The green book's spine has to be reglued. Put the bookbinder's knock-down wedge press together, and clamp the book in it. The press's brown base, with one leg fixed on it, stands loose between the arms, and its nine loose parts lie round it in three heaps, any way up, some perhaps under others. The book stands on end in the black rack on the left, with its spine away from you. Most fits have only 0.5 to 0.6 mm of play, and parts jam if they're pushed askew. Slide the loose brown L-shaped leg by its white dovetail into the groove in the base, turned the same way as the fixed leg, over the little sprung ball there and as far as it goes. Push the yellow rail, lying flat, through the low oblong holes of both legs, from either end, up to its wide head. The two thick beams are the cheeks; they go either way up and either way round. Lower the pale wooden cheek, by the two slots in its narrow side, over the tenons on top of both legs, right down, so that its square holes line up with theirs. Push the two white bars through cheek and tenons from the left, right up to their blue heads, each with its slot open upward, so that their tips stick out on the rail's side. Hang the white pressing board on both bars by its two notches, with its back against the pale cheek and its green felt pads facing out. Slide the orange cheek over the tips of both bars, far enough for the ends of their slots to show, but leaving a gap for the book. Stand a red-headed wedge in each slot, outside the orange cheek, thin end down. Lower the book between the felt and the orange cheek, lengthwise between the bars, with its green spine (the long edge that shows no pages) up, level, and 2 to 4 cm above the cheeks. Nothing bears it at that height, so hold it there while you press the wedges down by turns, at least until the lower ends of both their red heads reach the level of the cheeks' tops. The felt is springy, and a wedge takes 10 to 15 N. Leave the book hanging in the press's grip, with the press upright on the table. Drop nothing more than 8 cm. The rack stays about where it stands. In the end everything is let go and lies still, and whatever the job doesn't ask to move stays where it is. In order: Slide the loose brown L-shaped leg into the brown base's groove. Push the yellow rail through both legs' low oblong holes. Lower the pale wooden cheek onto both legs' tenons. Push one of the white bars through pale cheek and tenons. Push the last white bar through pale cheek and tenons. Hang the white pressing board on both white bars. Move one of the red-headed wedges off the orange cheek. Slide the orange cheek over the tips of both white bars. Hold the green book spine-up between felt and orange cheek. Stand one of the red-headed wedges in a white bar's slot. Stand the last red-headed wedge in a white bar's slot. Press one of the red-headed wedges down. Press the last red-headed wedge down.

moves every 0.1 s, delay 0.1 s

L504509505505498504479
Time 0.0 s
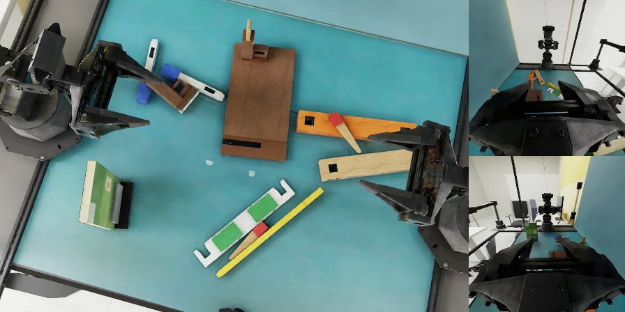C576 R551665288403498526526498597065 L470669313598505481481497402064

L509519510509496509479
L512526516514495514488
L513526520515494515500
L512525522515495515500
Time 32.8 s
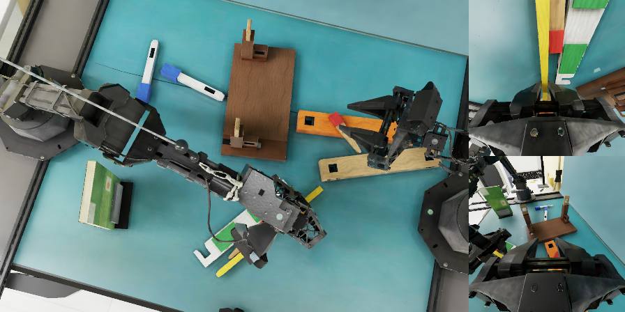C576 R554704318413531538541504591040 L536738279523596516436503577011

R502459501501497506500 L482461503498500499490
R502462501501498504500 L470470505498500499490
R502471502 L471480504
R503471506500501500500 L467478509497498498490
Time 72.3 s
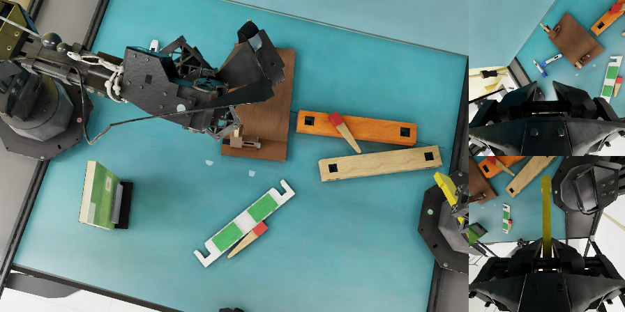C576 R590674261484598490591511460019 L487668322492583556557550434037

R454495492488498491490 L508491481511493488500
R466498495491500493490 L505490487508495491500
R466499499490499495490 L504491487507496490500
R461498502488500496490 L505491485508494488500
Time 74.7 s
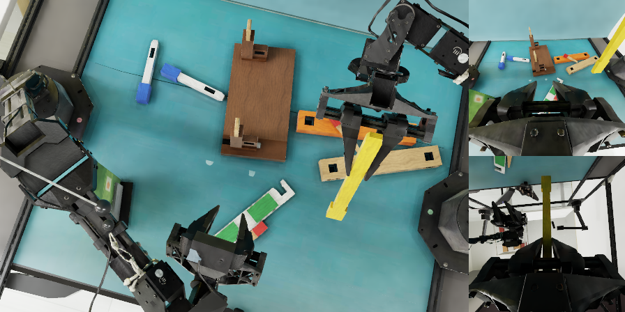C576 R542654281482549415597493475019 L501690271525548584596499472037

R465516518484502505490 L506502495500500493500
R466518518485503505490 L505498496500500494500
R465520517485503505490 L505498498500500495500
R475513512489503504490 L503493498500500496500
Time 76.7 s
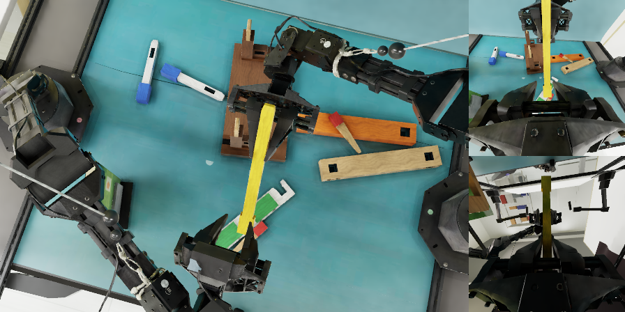C576 R511681293471507405595490470019 L504694269529546584595491472037

R495499501498502502490
R497497501498502501490
R497497501
R497497501
R497496501498501502490
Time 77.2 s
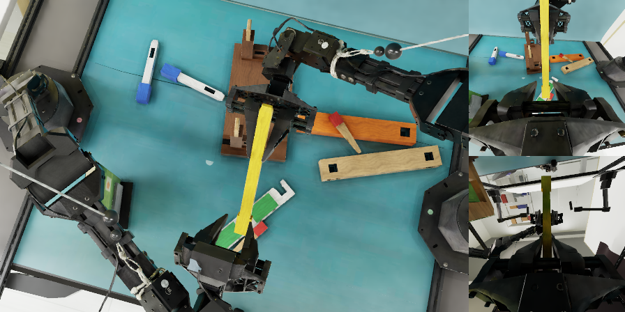C576 R510682293470506405595491469019 L504694269529546584595491472037

R498498501
hold
hold
hold
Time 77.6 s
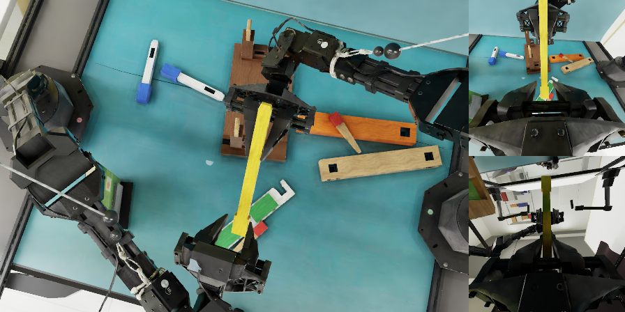C576 R509682294469504405595491469019 L504694269529546584595491472037

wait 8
L502503507
L505507514
L507509520
L508509522
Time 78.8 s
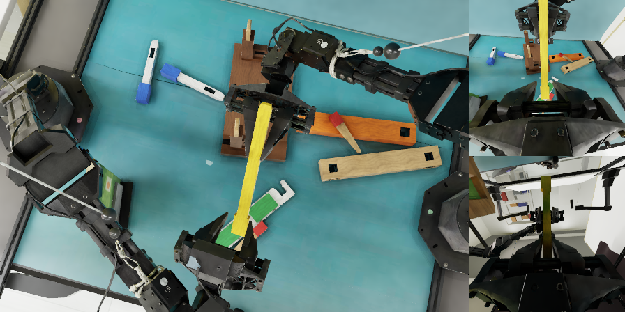C576 R509682294469504405595491469019 L504695269531546583595491470037

L507507519
L506505517
L505506514
L505505513
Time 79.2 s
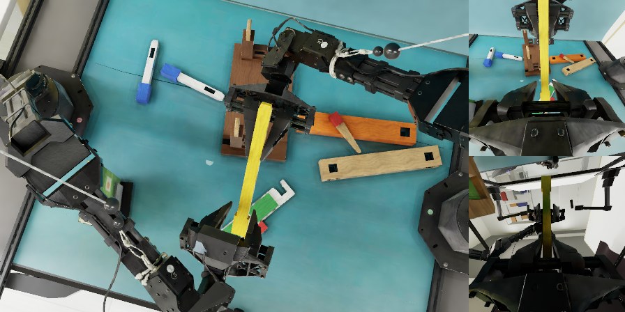C576 R509682294469504405595491469019 L506698275531546583595491470037

L504503511
L504503511
L504503511
L505503512
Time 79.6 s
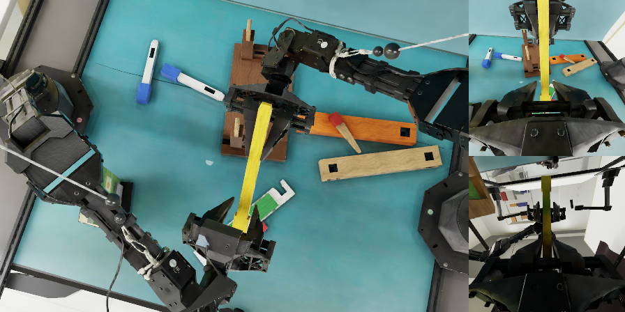C576 R509682294469504405595491469019 L506699277531546583595491470037

L505504512
L504503511
L503501508
L502501506
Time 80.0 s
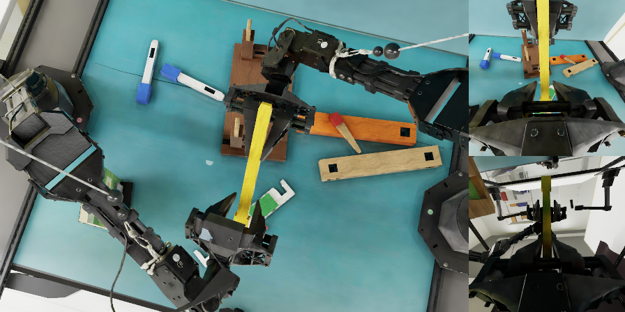C576 R509682294469504405595491469019 L507700279531546583595491470037

L502500505
L501500506
L502501505
L501500504
L501500503
hold
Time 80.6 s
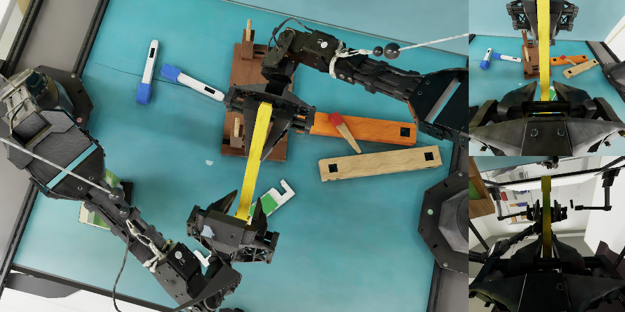C576 R509682294469504405595491469019 L508700280530546584595491471037

hold
hold
L500500500500499500462
L500500500500499500462
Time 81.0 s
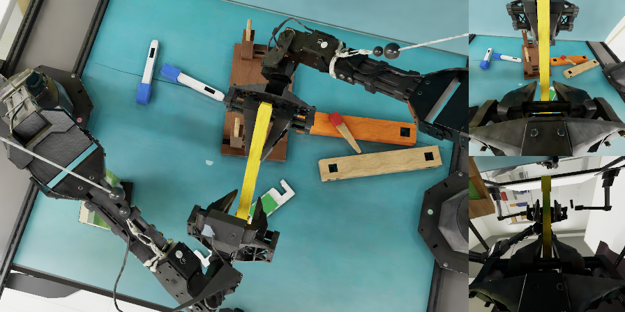C576 R509682294469504405595491469019 L508700281530546584595491471030

L500500500500500500476
L500500499500500500481
L500500500500500500482
L501500500500500500482
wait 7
R500500500500500500514
R500500500500500500514
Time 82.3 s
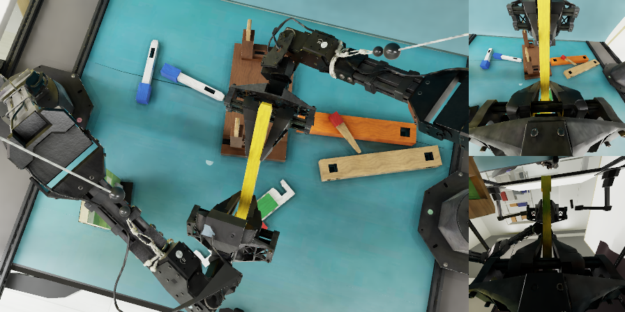C576 R509682294469504405595491469019 L508700281529546584595491471019

R500500500500500499512
hold
L499500498
hold
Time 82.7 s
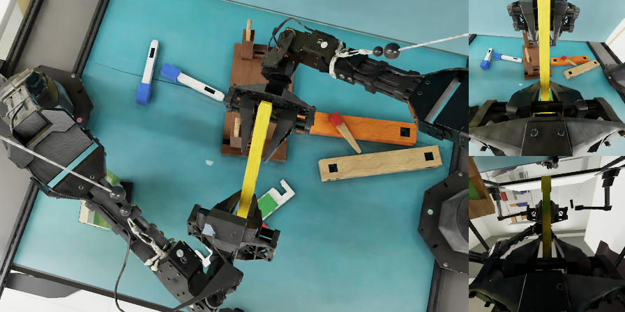C576 R509682294469504405595491469031 L508700281529546584596491472019

hold
L500501498
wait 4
R503499509 L499511495495499503490
R507499519 L498521490489499505490
R511499531501501500500 L497531485483498507490
R514501542501502500500 L496535481480497508490
R511501532 L498525487486498506490
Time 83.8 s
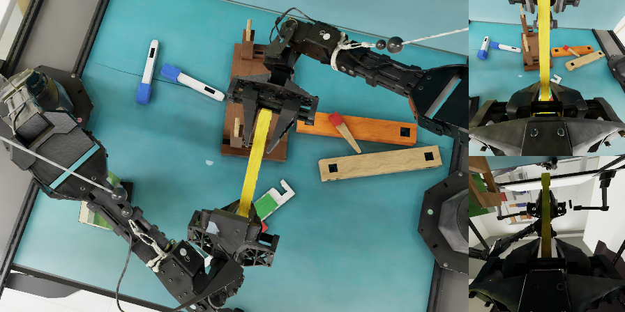C576 R511680299470505405595492470031 L507707277525559577596493474019

R509501518507505499500 L498524486486497506490
R507499508514507498500 L497526482483496507490
R510497504519509498500 L495531476479496508490
R512495503521510499500 L494529474478495508490
